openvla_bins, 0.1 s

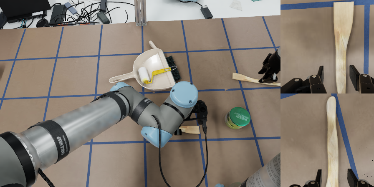R 575 -79 858, 5 41 91, -25 89 -39, 45. L 145 128 780, 5 41 91, 0 91 -41, 45. Camera 824, -5 -41 -91

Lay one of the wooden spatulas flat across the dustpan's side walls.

128 128 128 128 128 128 130 128 127 128 128 128 128 132
